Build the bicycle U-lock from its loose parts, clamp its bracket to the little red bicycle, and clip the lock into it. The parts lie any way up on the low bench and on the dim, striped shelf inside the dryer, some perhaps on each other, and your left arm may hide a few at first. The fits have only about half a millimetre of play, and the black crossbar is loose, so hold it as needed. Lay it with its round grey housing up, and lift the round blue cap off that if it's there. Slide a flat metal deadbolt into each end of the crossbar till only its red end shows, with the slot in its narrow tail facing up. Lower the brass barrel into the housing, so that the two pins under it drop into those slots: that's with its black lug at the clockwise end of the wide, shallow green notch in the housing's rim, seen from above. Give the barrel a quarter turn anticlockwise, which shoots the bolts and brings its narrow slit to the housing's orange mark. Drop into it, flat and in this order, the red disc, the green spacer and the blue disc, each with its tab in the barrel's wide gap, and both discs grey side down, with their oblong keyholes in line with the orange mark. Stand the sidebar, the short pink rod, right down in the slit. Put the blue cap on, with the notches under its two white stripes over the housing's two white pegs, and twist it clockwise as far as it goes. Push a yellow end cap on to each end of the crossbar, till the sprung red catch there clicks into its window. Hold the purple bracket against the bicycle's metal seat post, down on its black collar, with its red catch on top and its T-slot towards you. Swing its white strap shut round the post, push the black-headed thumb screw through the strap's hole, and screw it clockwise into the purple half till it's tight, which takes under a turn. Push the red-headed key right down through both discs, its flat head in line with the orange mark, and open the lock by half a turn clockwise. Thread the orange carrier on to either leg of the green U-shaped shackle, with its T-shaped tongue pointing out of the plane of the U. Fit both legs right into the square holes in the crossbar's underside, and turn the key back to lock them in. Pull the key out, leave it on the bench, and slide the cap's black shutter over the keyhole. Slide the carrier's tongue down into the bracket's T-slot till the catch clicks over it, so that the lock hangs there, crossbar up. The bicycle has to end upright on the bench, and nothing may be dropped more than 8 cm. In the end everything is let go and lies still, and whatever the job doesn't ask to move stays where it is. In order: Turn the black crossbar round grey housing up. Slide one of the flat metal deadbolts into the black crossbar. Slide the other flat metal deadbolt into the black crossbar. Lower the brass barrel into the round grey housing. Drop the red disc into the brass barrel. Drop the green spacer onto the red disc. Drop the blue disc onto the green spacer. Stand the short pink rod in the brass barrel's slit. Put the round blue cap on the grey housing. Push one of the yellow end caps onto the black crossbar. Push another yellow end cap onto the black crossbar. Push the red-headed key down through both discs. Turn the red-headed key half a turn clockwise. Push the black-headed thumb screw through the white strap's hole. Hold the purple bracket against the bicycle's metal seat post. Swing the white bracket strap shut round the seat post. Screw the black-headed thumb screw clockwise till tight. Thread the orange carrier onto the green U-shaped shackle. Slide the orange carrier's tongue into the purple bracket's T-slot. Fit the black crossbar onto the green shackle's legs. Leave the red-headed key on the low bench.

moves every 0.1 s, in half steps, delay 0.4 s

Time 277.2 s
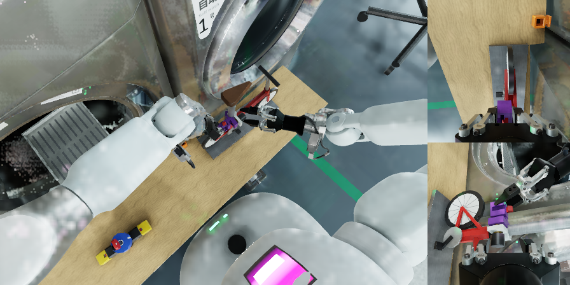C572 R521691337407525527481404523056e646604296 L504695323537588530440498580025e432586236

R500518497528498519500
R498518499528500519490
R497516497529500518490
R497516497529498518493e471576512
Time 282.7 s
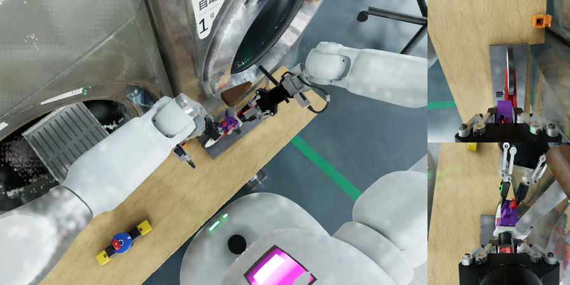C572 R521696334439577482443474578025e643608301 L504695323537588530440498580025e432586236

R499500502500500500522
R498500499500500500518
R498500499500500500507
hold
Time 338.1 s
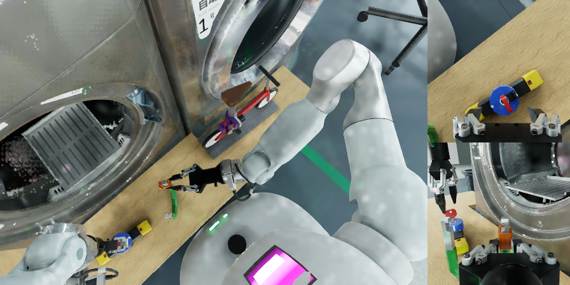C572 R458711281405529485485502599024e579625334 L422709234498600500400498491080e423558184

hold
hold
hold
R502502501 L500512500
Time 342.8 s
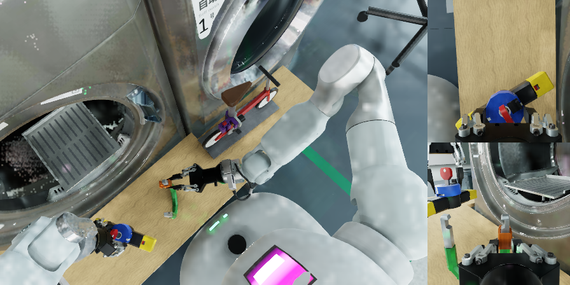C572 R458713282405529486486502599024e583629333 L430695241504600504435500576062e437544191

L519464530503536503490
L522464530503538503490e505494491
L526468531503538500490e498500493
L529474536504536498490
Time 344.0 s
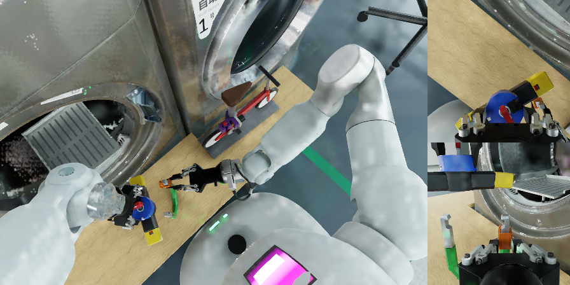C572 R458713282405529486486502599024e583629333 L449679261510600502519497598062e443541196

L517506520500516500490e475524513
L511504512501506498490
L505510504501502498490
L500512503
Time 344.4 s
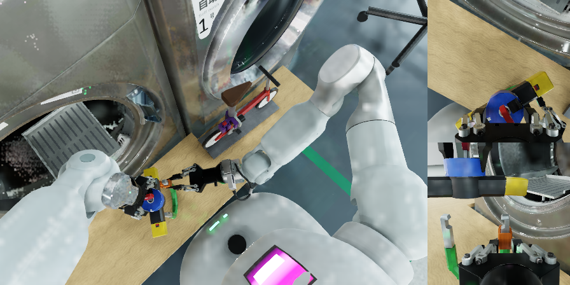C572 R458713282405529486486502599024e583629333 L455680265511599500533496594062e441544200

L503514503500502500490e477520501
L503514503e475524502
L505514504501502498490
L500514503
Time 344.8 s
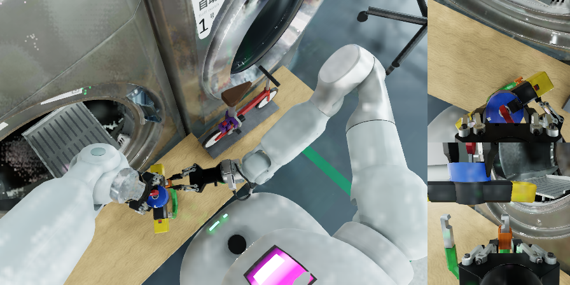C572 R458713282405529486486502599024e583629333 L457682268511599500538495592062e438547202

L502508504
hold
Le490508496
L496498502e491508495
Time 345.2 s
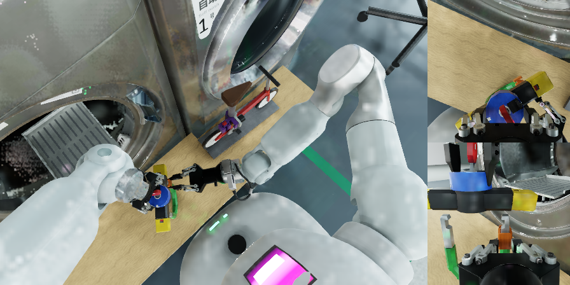C572 R458713282405529486486502599024e583629333 L458684268511599500540496591062e435550203

L497498500
L497498500
hold
hold
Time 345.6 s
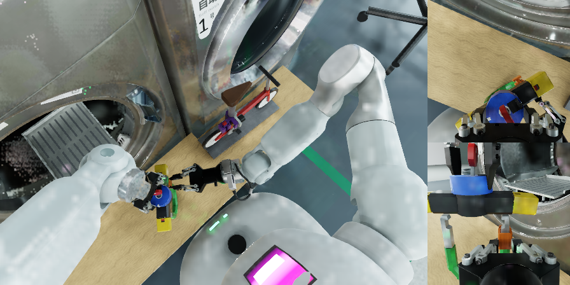C572 R458713282405529486486502599024e583629333 L459685269511599500541495591062e434551204

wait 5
L500504500
L502508501
L503512500502502501490
L504514498
L505514497e489514504
L503514497e486516504
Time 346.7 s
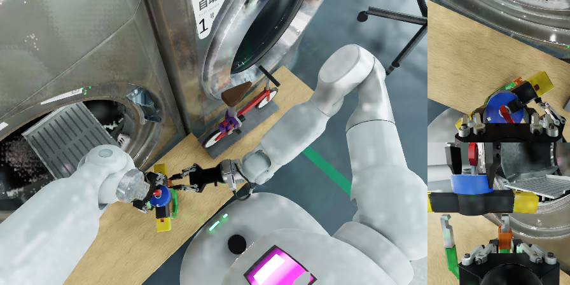C572 R458713282405529486486502599024e583629333 L458685269511599500540495591062e434551203

L505514497
L503514497
L503510500
L500506500
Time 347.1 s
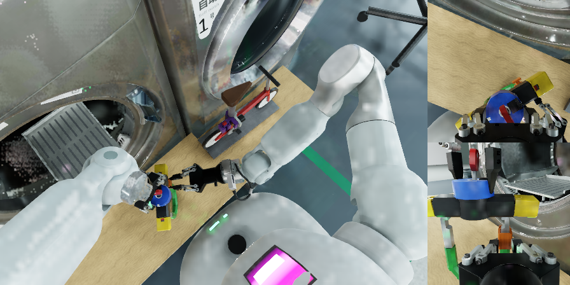C572 R458713282405529486486502599024e583629333 L458687269510600501541495591062e433552204

hold
hold
hold
L501512498
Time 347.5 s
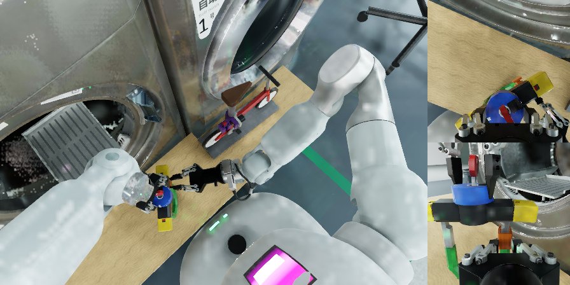C572 R458713282405529486486502599024e583629333 L459689269510599501541495591062e432554205

L501518498
L501518498
L503516497
R500502500 L503516497
R502504501 L503518497
R502504501e511510496 L504516495
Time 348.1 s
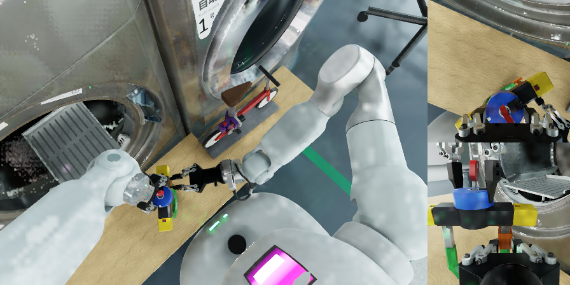C572 R458713282405529486486502599024e583629333 L459691269510599501541495591062e431555206

R500504500e511510496 L503510497498504499490
R500504503 L503504497500508500490
R502504501 L501504498
R502504501 L503504497
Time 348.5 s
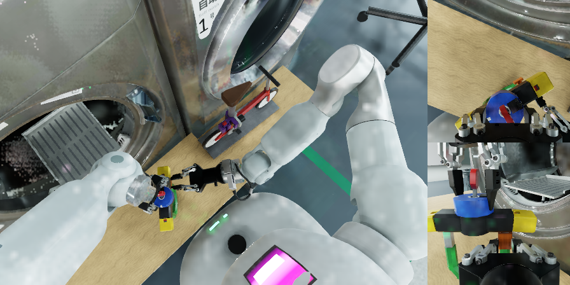C572 R458713282405528486486502599024e583629333 L459694268510599501541495591062e431556207

R502504501 L503504497
R502504501 L504504498
R502504501 L504504498
L503502497
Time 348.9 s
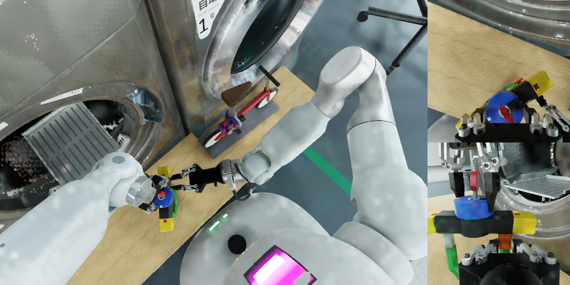C572 R458713282405528486486502599024e585630333 L459694268510599501543494590062e431557207

L503502497
L503502497
L503502497
L503502497
L503502497
L503502497
L503502497
L503502497498500499514
L503502497498500499512
L501502498498500499509
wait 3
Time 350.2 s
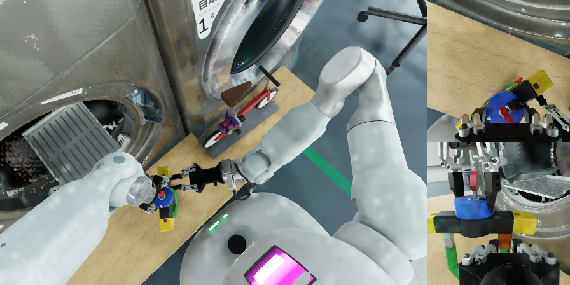C572 R458713282405528486486502599024e585630333 L459694268510599501544494590063e431557208

hold
L498482499
L496464499500498500500
L495464506502484501464
L496472507502472501464
L497482503499468502474
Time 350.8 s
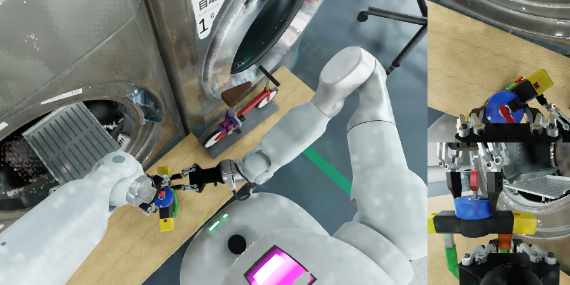C572 R458713282405528486486502599024e585630333 L459694268511599500544495590072e431557207

L497482503499468502476
L496484505499468502476
L496484505499468502476e492504488
L496484505499468502490e491504486
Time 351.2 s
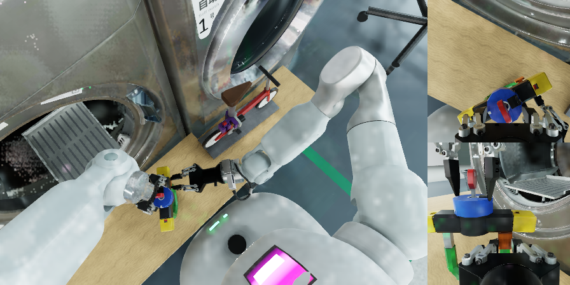C572 R458713282405528486485502599024e585630333 L459689268511599501531496595061e432554205

L499484504497468500490
L497488503499482502490
L496492505
L497494503
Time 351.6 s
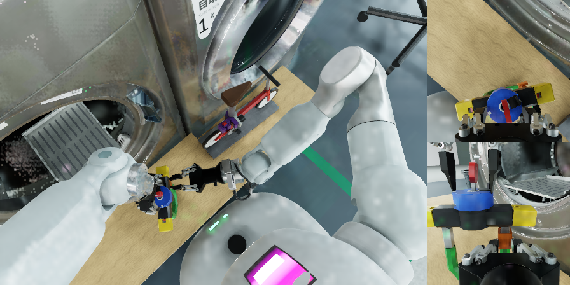C572 R458713282405528486485502599024e585630333 L459687268510600501507498600061e432553203

L499496504
L499496504
L497496503
L497496503
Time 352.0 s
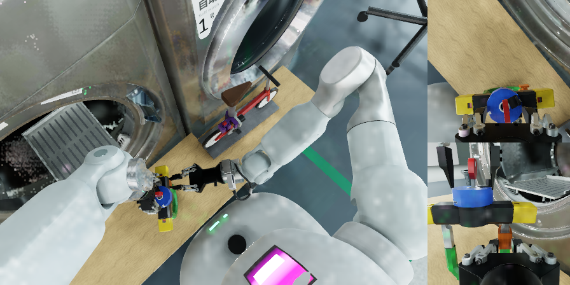C572 R458713282405528486485502599024e585630333 L459686268509600501496500600061e431554203

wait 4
L500508500501510498490
L502514501503518500490
L501514498501512498490
L501514498500512500490
L501516498501518498490
L504518498503520500490
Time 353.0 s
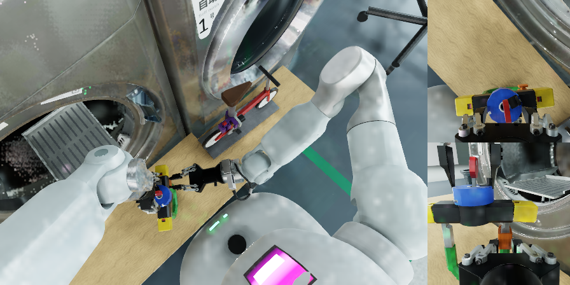C572 R458713282405528486486502599024e585630333 L459686268509600501501499600061e431554203

L503516497500516500490
L503512497501524498490e490512502
L501510496503534500490e489512498
L503506497503536500490
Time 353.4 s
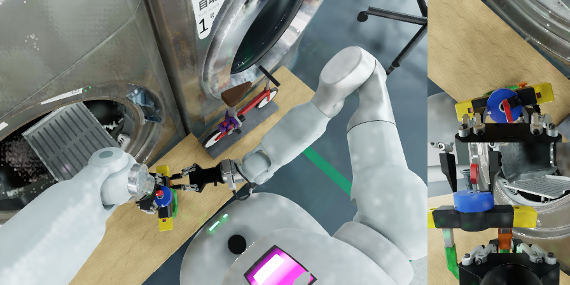C572 R458713282405528486486502599024e585630333 L459688268509600502513497599061e431555204

L503504497503536500490
L503504497501520498490
L503504497
L504504498
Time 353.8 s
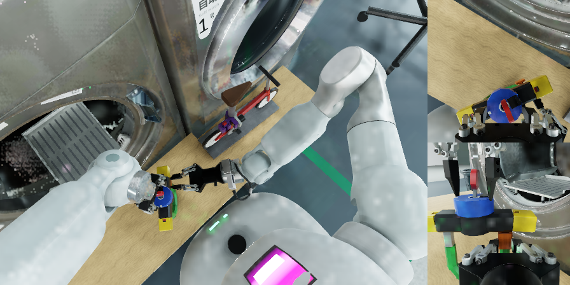C572 R458713282405528486486502599024e585630333 L459690268509600502533495594061e430556204

L504504498
L504502498
L503502497
L503502497
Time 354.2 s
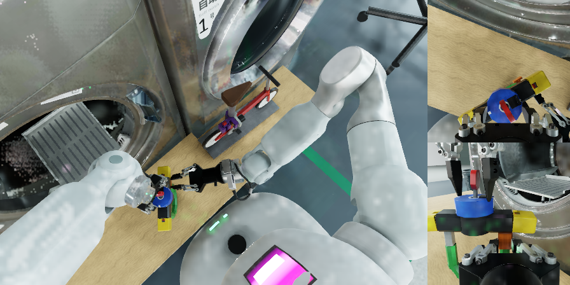C572 R458713282405528486486502599024e585630333 L459690268509600502544495590061e429556204

L504502498
L504502498
L503502497
L503502497
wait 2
L503502500500500500514
L503502500500500500511
L501500496500500500508
hold
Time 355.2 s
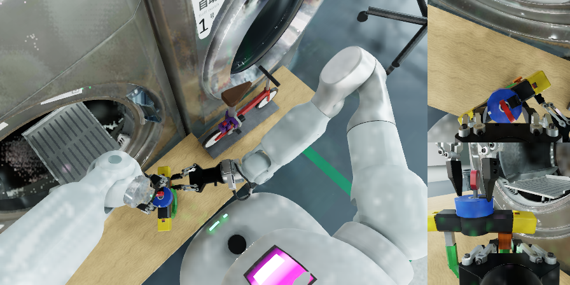C572 R458713282405528486486502599024e585630333 L459690268509600502544494590061e429556204

L496498502
L495498503
L496498502
L496488502499486502500
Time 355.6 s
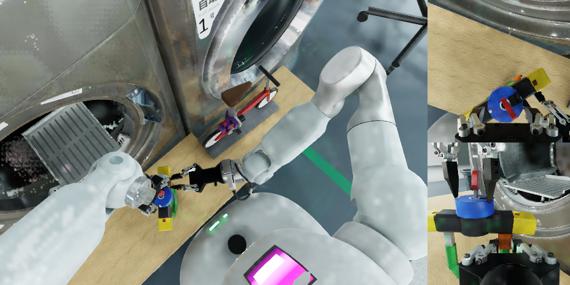C572 R458713282405528486486502599024e585630333 L460691268510599502544494589071e429557204

L493478502497474500500
L495478506498470499500
L495484506498470499500
L496490505497470500500
L496490505497468500500
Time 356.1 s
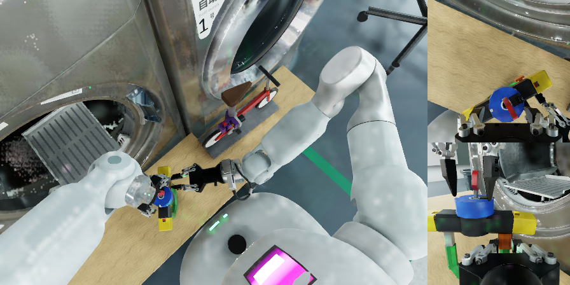C572 R458713282405528486486502599024e585630333 L459689268510600501538495592071e429556203

L497490503497470500500
L496490505498470499500
L499494504498482499460
L499498504500496500460
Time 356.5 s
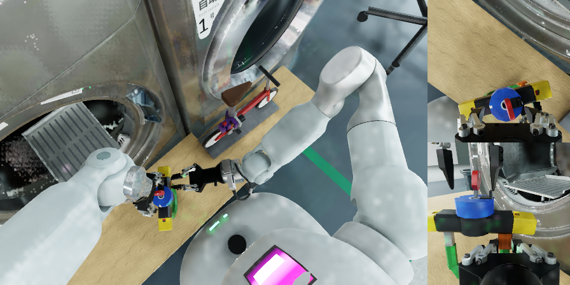C572 R458713282405528486486502599024e585630333 L458687268510600501515497599071e430555202

L502500501500500500460
L502500501500500500460
L502500501500500500470
L502500501500500500485
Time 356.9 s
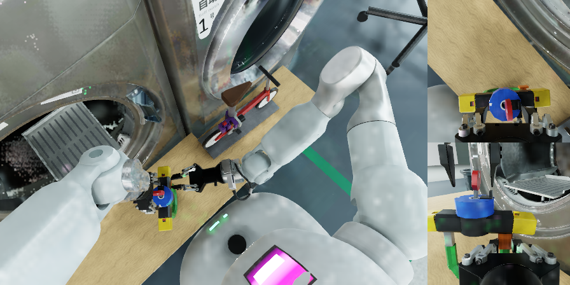C572 R458713282405528486486502599024e585630333 L458685268510599501499499600051e430555201

L501500498500500500493
L501500498500500500493
L501500498500500500493
hold
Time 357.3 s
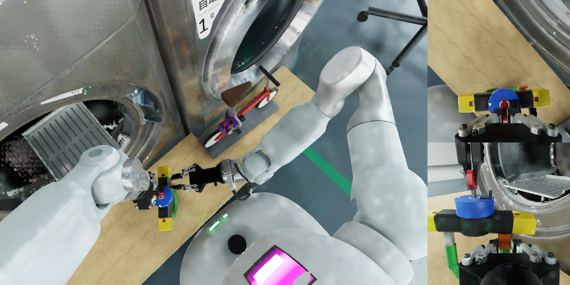C572 R458713282405528486486502599024e585630333 L458685268510599502499499600008e430555201

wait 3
L502500501497484500493
L502502501496468502493
L500502503496464502493
L502502501494464500493
L500502503494464500493
L499502502496462502493
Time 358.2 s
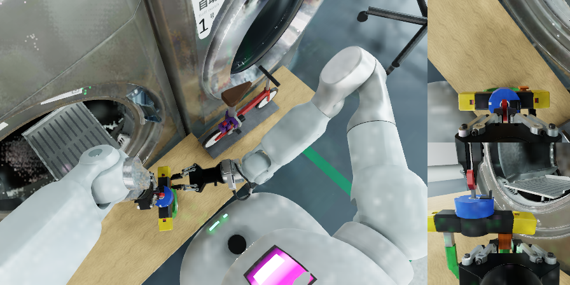C572 R458713282405528486486502599024e585630333 L458685268510600501490500599008e430555201

L499502502496462502493
L499502502497464500493e518484510
L499502502497462500493e526476512
L494502500496464505493
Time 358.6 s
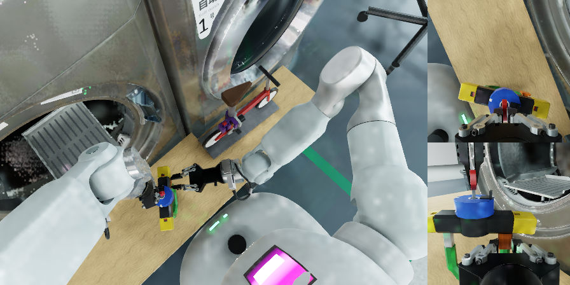C572 R458713282405528486486502599024e585630333 L458685268509600500466503594008e430555202

L494502500497464503493
L497502500497464503493e525480511
L497502500497462500493e536472516
L494502500496466505493
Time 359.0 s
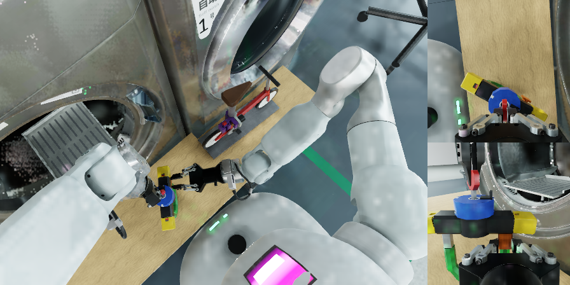C572 R458713282405528486486502599024e585630333 L459685268509600500438505578008e432553204

L494502500496464505493
L494502500497464503493e542472521
L494502500496464502493e557464526
L493502502496464505493
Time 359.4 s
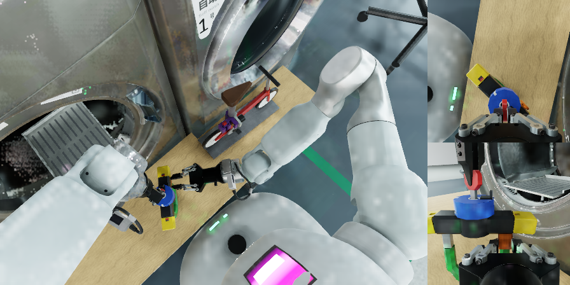C572 R458713282405528486486502599024e585630333 L459685268508600500418507557008e436550205

L493502502496464505493
L493502499496464505493
L493502499496464505493
L493502499496464505493
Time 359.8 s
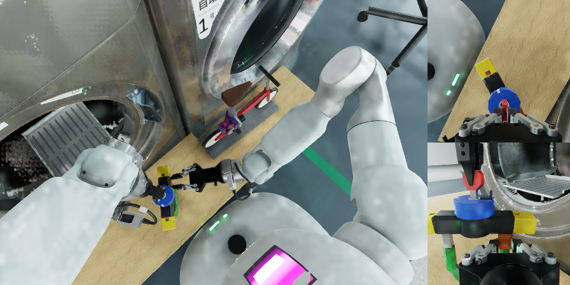C572 R458713282405528486486502599024e585630333 L459685268508600499405508531008e443545208

L494502500496464505493
L494502500496464505493e505500504
L493502499496466505493e490504496
R501500496 L498502499497464500493
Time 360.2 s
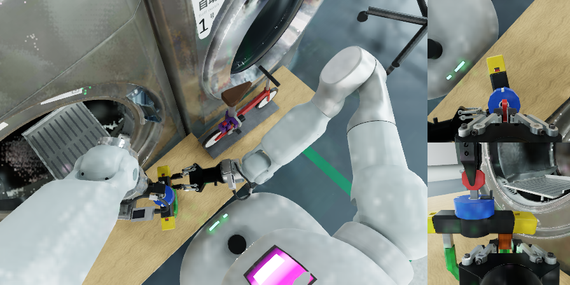C572 R458713282405529486486502599024e585630333 L459685268507600499400507503008e449542211

R501500496 L497502500497462500493
R501500496 L494502500497464503493e497502500
R501500496 L494502500496464505493e481508494
L499502502497462500493
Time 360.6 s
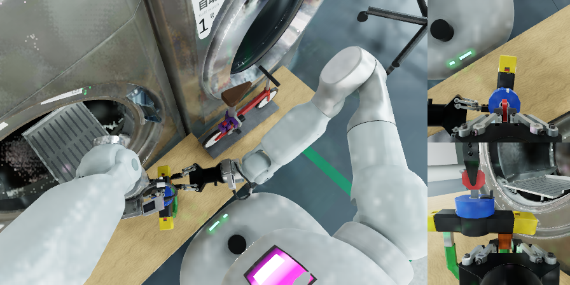C572 R458713282405529486486502599024e585630333 L459685268506600498403505476008e452541213

L497502500497462500493
R501500496 L494502500497462503493e481508494
R501500496 L494502500497464503493e464514487
R501500496 L497502500498462499493
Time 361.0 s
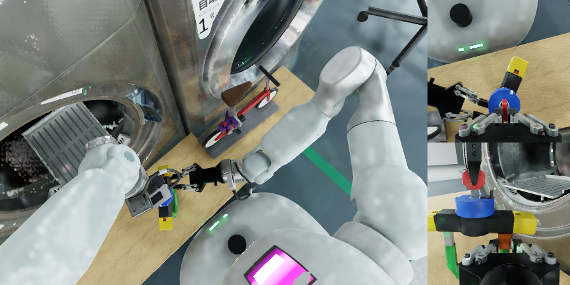C572 R458713282405529486486502599024e585630333 L459685268506600497414503449008e453541213

R501500496 L497502500497462500493
R500500494 L494502500496462502493e464518487
R500500494 L494502500496462502493e448526481
L497504500498460499493
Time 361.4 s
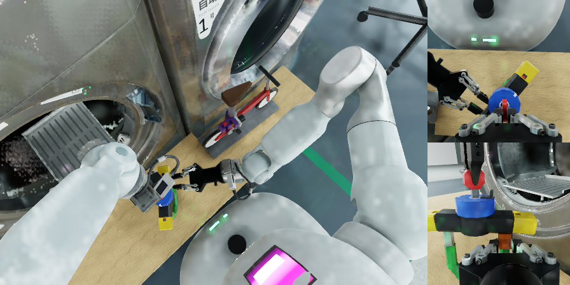C572 R458713282405529486486502599024e585630333 L459685269505600496429501430008e451542212

L497502500497462500493
R501500496 L497502500496462502493e458524484
R500500494 L496502499496462502493e449532479
L497504500498460499493
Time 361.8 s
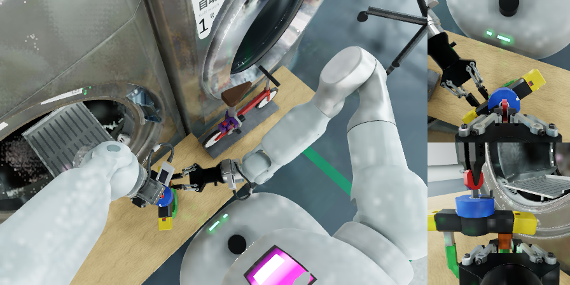C572 R458713282405529486486502599024e585630333 L459685269506600495455499411008e446544210

L497504500497460500493
L497502500497462500493e471520488
L497502500497464500493e465526485
L497504500497460500493
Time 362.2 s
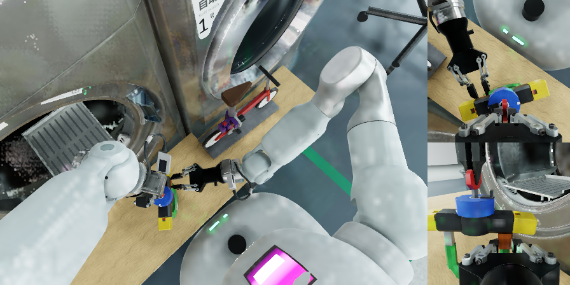C572 R458713282405529486486502599024e585630333 L459685269506600495482496402008e440547208

L497504500497476500493
L497502500e490508496
L496502499e490508496
L496502499
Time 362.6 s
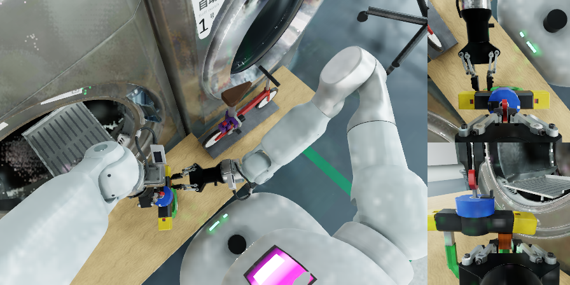C572 R458713282405529486486502599024e585630333 L459685269507600494510494401008e436550206

L496502499
L497502500
hold
hold
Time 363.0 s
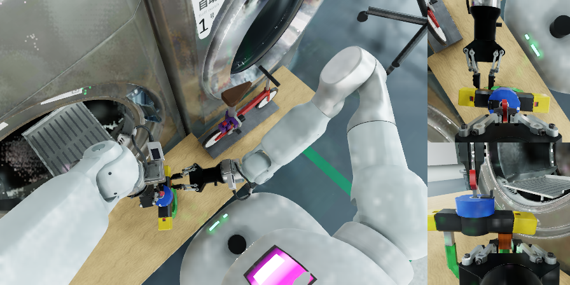C572 R458713282405529486486502599024e585630333 L459685269508600494516493402008e435551205

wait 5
L497496500501506498493
L497488500501510496493
L494472500501508496493
L493462502
L493454505e494494468
L493448505e494494468
L493456517
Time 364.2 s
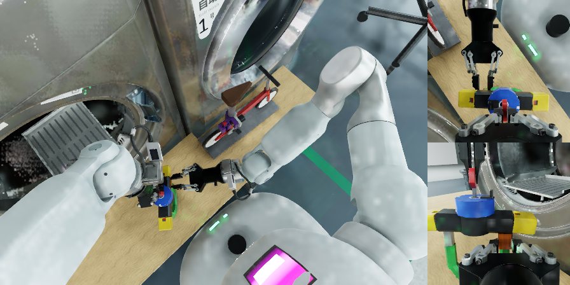C572 R458713282405529486486502599024e585630333 L459684269509599494511493401008e434551204

L492462533
L495478536
L499492528
L501500520
